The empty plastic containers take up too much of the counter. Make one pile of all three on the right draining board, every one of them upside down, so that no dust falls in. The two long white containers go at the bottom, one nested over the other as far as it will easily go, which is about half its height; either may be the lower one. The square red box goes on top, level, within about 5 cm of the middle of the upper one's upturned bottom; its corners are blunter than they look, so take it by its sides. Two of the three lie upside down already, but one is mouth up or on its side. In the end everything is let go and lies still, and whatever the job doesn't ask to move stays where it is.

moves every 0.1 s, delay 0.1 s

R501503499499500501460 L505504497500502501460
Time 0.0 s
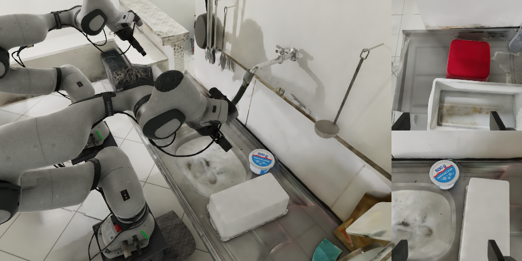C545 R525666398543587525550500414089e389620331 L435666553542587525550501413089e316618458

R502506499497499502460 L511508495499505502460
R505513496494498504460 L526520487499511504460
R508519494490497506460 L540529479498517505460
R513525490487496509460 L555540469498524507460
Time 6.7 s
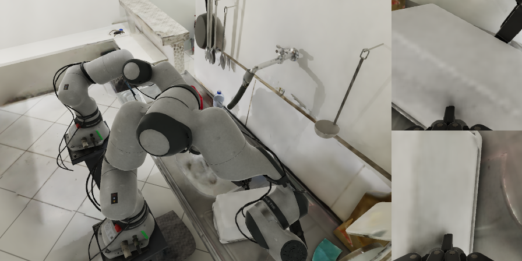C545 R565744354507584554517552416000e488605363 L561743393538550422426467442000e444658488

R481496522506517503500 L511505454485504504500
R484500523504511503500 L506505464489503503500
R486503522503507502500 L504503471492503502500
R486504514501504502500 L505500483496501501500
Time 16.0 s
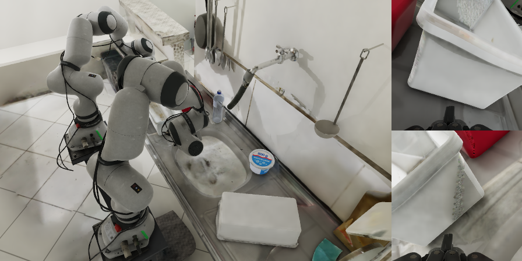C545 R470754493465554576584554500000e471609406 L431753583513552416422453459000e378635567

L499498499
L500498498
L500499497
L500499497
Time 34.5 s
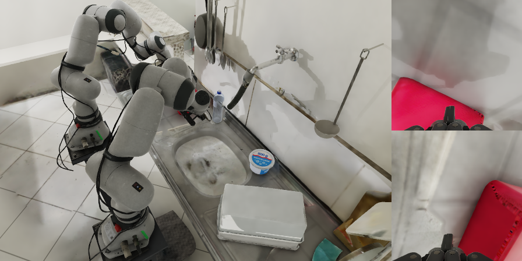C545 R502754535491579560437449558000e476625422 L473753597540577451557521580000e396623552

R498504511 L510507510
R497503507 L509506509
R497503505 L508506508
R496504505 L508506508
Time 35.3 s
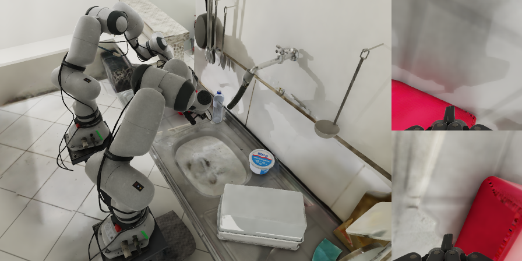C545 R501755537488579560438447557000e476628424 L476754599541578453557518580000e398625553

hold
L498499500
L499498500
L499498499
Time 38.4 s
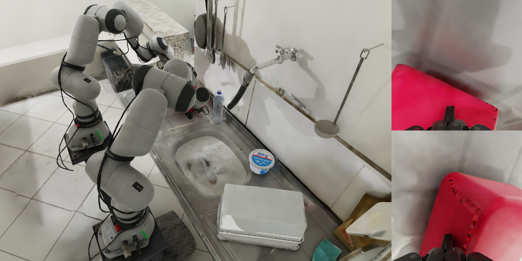C545 R496747545485573566440440553000e476626422 L479746585544570444559524577000e396619548

R470444442502501502500 L502458389490498499500
R469444434502499501500 L502461381491498500500
R469445430501499501500 L502463378493498500500
R468445429 L502464377493499501500
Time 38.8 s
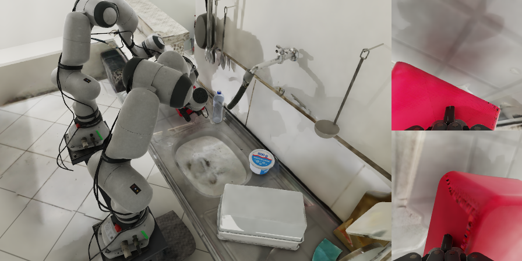C545 R497737525489575565443442558000e471612409 L480735563549566442556528578000e392607536

R470447430502497501500 L506465379494499500500
R474448431502497502500 L511466381493499500500
R480450432502498502500 L518467383493499501500
R485452433502499503500 L523467384493499501500
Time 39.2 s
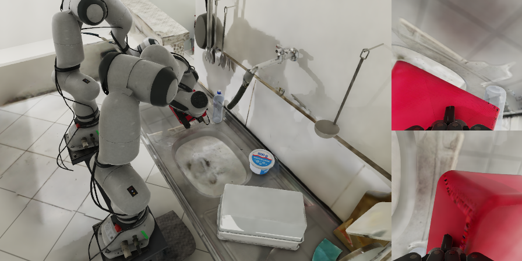C545 R500727500493577563444445561000e460599392 L481726538553562442553530580000e387598520

R489454433501499503500 L528467385493499501500
R491456433501498503500 L530467386493499501500
R493457434501499502500 L530466386492500501500
R494458435501499502500 L531465387492500501500
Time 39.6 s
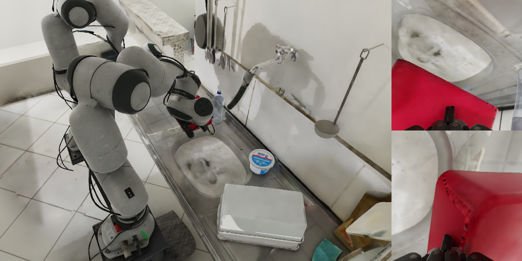C545 R506719475495579561445447565000e446592376 L489719514556560442549532581000e383594506

R495459435501499502500 L531464388492500501500
R496460436501500502500 L532464388492500500500
R499463436501500502500 L534465388492500500500
R501466437500500502500 L535466389491500500500
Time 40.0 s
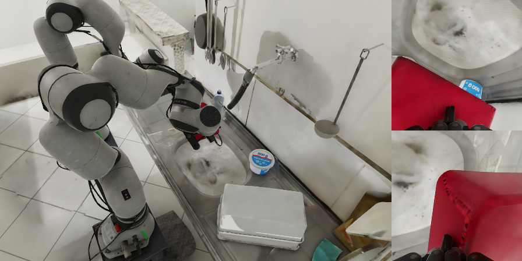C545 R513711450498581559447449568000e431592364 L497711490559557442546535581000e379592496

R505470439500501502500 L538467389490501500500
R510473440501501502500 L542467390490501499500
R514475442501502502500 L546468390489500499500
R517477442501502502500 L549470390489500499500
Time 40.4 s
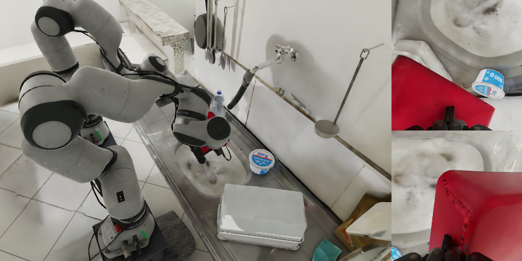C545 R521704426500582557450451571000e420594359 L505704466561553442544538581000e379592491

R519478443501502501500 L550473389488500499500
R522477446501501501500 L551474390487501499500
R527478449502500500500 L554477392487501499500
R531479451502499501500 L556479393488501498500
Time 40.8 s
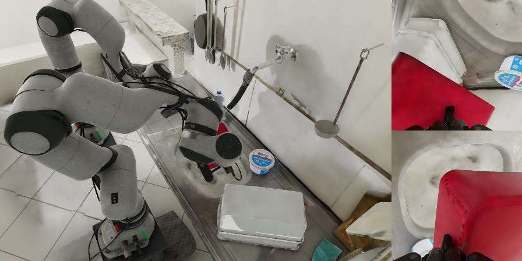C545 R529701402504584554455454576000e418594359 L515698443564549441542542580000e387594491

R537484454502499501500 L561484395488501498500
R542489457502499502500 L565489397488500498500
R547495460502498502500 L570493400487500498500
R550500462503498503500 L575496402487500498500
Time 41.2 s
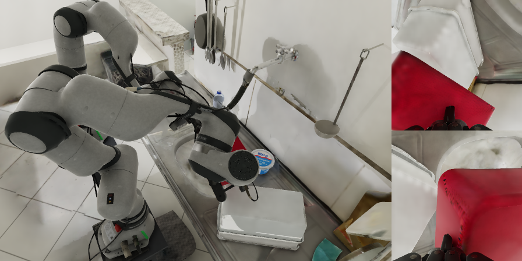C545 R542696381510585551458457580000e426593359 L527696421566545439541546579000e402601492

R551503464503498504500 L577499405487500498500
R552505464503498504500 L579500406488499498500
R548505470503497504500 L574500411489499498500
R544504476503496504500 L569499416489499498500
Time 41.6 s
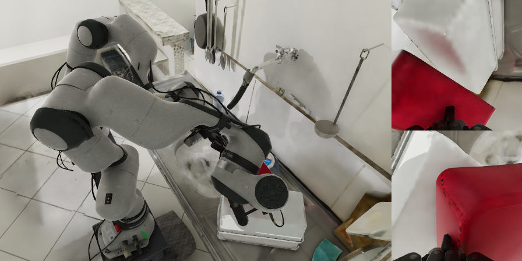C545 R558697361513586549463459583000e442591358 L543697402567540437541551576000e419613487

R533503491504495504500 L556497431490499498500
R523502504505495504500 L546496444491499497500
R511501519506494503500 L534494459493500497500
R502499528506493503500 L525491468494500497500
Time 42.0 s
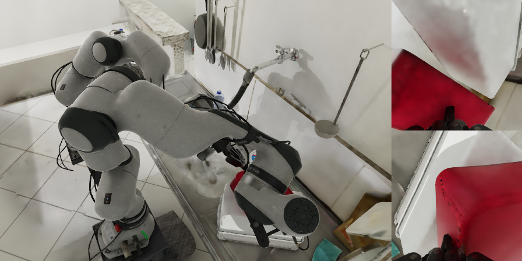C545 R568698349513588546465460585000e455592357 L554699390568537437539555574000e429625480

R496498534507493502500 L519489473495501497500
R493497536507493502500 L515488475495501497500
R492497536507493502500 L512488475495502497500
R492497536507494502500 L510489474495502497500
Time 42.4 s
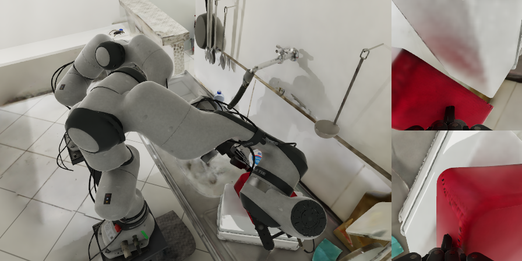C545 R569698348513588546465461585000e457592357 L556699390568537437538555574000e431628479

R492497536507494502500 L509489474495502497500
R492498536507494502500 L508490473495502497500
R491498536507494502500 L508490473495502497500
R493501537508494502500 L509493474495502497500
R494504538508494501500 L510496474495503496500
R496511540508494500500 L512505476496503495500
R499518542508494499500 L515512478496503494500
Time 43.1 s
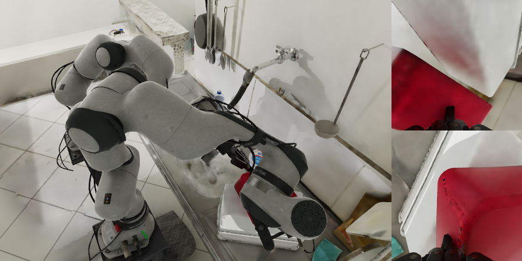C545 R569699348512588546464461585000e458593357 L557700390569537438539554575000e431628479

R500524540508495499500 L514518479496502495500
R500528537507495499500 L512520478495502496500
R500524530505496499500 L509516480495501497500
R501519523504497498500 L507510483496500497500
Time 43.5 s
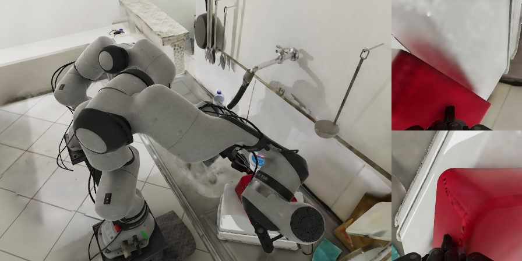C545 R570706350511587548463459583000e461593357 L558708391569538438540553575000e433631478

R503510515502499497500 L505503489497499498500
R505505507500500496500 L504499496498498499500
R506502501500500496500 L502499502
R506501496500500496500 L501500508499498500500
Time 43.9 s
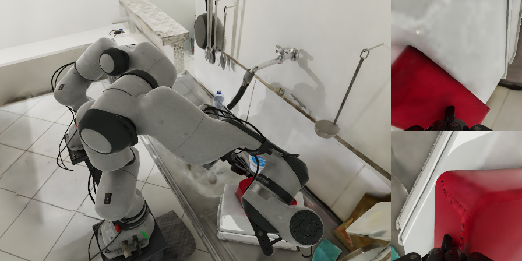C545 R570708349512588547463460584000e463594357 L558710390569537438539553575000e433632477

R506501494500500496500 L501500511
R507500493500499496500 L500500514
R507500494500499496500 L500499512
R507500496500499496500 L501499511
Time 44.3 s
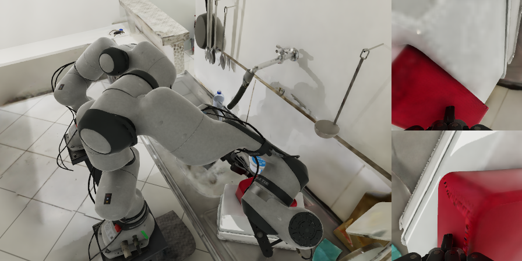C545 R570708347512588547464460584000e463594357 L558710391570537439538553576000e433631477

R508500498500499497500 L501500510
R508500499500499497500 L502500509
R508500499500499497500 L502501509
R508500499500499497500 L502501509
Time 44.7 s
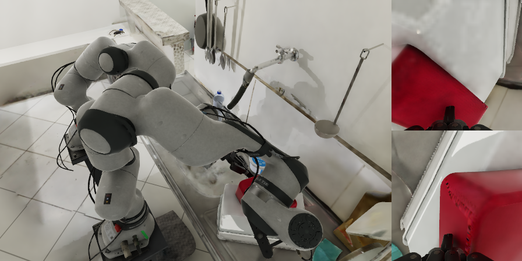C545 R570708347513588547463460584000e463594357 L558710392570537439538553576000e432631478

R508500499500499497500 L502500508
R507500500 L501500505
R506500500
R504500501
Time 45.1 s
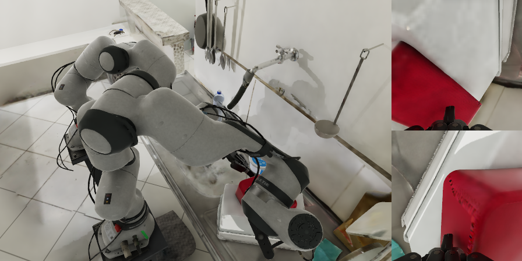C545 R571708347514587547462461584000e463594357 L558710394570537439538554576000e432630479

R502500501 L499499498
hold
hold
hold
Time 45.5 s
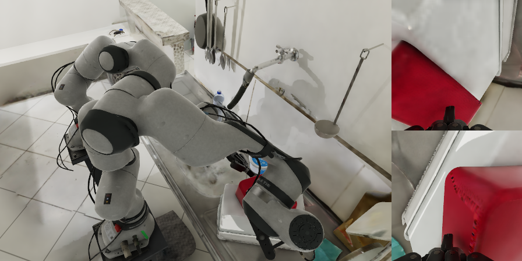C545 R572708347514587547461461584000e464594357 L558710394570537439538553576000e432630479

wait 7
R497498497 L499500502
R494496495 L498499504
R488491489 L493497510
R481487483 L488495516
R472481477 L483492523
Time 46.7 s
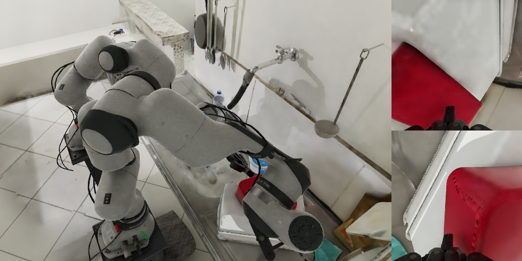C545 R572707345516587547463462584000e463594357 L557710395570537439538553576000e431628480

R463477473 L479489528
R457474472 L475488530
R454474472 L472487530
R455476476500498501540 L472488527500500499540
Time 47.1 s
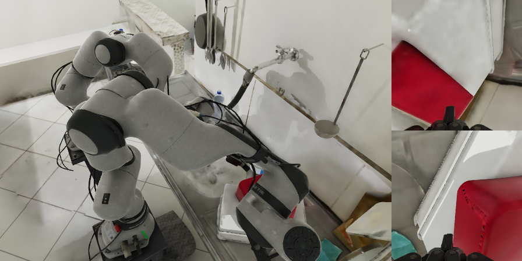C545 R565701335516587546463462585000e457593355 L553708402571537440537553576000e428622484

R457479480500498501540 L473488524499500500540
R464485487500497501540 L477490518499501500540
R470490492500497501540 L481491513499501500540
R477496497500497502540 L487493507499501500540
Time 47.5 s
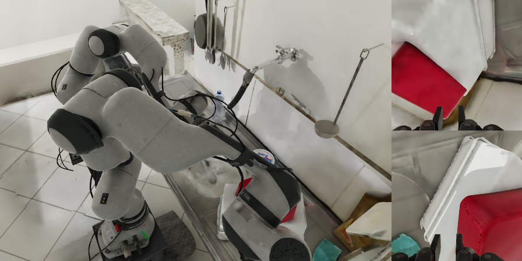C545 R558695329517587547463462585031e451592355 L547706409571537440537552577031e423616487

R482499500500497502540 L491495503499501500540
R484501502500498502540 L494495500498501500540
R485502502500498502540 L496496499498501500539
R486501501500498502531 L498496499498500500529
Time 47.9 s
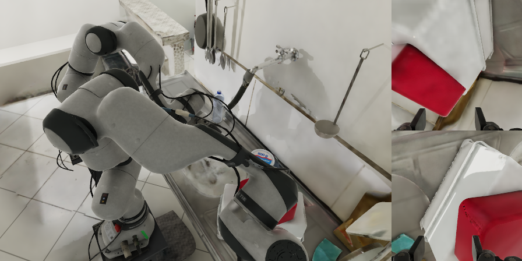C545 R557695329517587547462462584067e449592355 L546705410571537440538552577069e421614488

R486501501500498502522 L498496499498500500520
R488500501500498502513 L499496499498500500510
R491499501 L499496499
R496499502 L499498500
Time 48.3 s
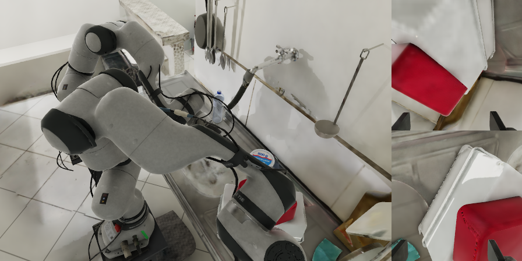C545 R554695329515587547462461584089e448591355 L545704409571536439538553576089e421614488

R499499502
hold
hold
hold
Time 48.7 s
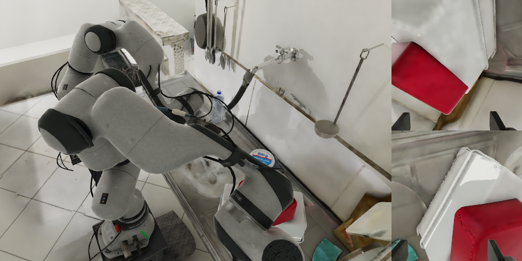C545 R553695329515587547461461584089e447591355 L545704410571536439538553576089e421614488

hold
R501501499
R501501498
R501501499
R501501499
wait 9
R502499499
R502499499
R502499499
R502499499
R502499499
hold
hold
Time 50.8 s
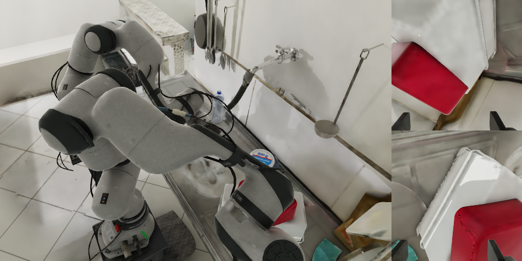C545 R553695329514587547462461584089e447591355 L545704410571536439538553576089e421614488

hold
hold
hold
hold
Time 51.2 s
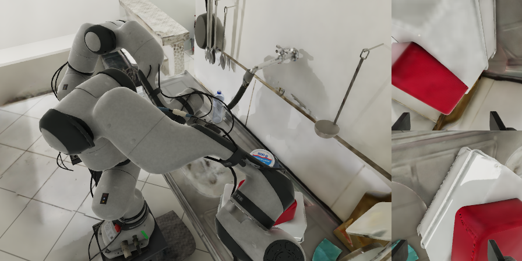C545 R554695329514587547462461584089e448591355 L545704410571536439538553576089e421614488

hold
hold
hold
hold
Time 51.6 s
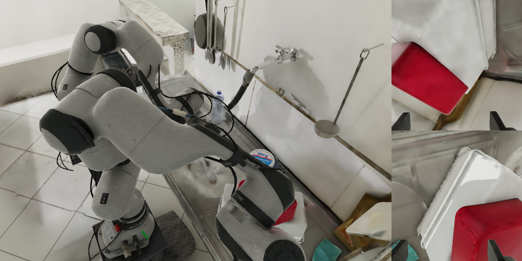C545 R554695329514587547462461584089e448591355 L545704410571536439538553576089e421614488

done
